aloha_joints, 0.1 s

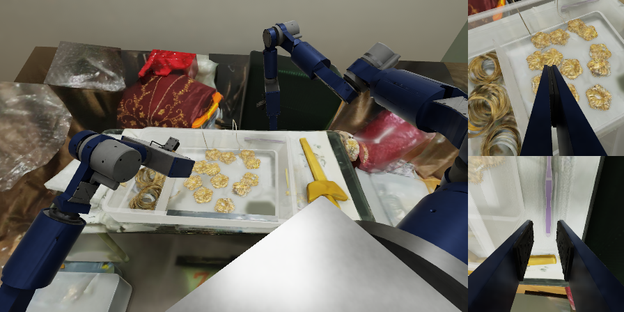R joints -15 56 48 -33 43 106 -62, 576 -549 96, -14 -8 -99, 77 -64 -5, 24. L joints -129 -124 141 -69 -12 76 -1, 547 -171 149, 31 -58 -75, -89 -46 -1, 0. Torso joints 92. Base. Head -35 46. Camera 106 -34 619, 57 -40 -71, -58 -81 -1
[-2.252, -2.173, 2.456, -1.206, -0.209, 1.329, -0.018, 0.00, -0.269, 0.979, 0.845, -0.581, 0.756, 1.849, -1.074, 0.28, 0.092, 0.000, 0.000, 0.000, -0.614, 0.799]

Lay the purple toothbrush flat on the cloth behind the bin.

[-2.252, -2.173, 2.456, -1.206, -0.209, 1.329, -0.018, 0.00, -0.257, 0.976, 0.844, -0.585, 0.756, 1.863, -1.073, 0.27, 0.092, 0.000, 0.000, 0.000, -0.612, 0.798]
